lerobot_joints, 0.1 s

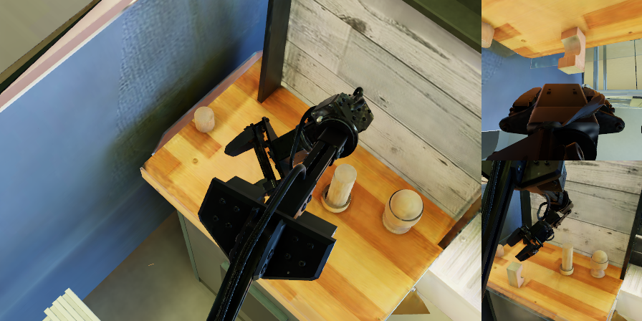R joints 16 48 -16 39 101 30, 296 183 104, -73 42 -55, -45 -89 -9, 50. Camera 59 -49 844, 30 30 -91, 70 -71 0
{"j1.pos": 15.9, "j2.pos": 48.4, "j3.pos": -16.0, "j4.pos": 38.6, "j5.pos": 101.0, "j6.pos": 30.3, "grip.pos": 98}

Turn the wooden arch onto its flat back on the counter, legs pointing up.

{"j1.pos": 19.5, "j2.pos": 51.4, "j3.pos": -22.6, "j4.pos": 32.5, "j5.pos": 104.1, "j6.pos": 28.2, "grip.pos": 99}
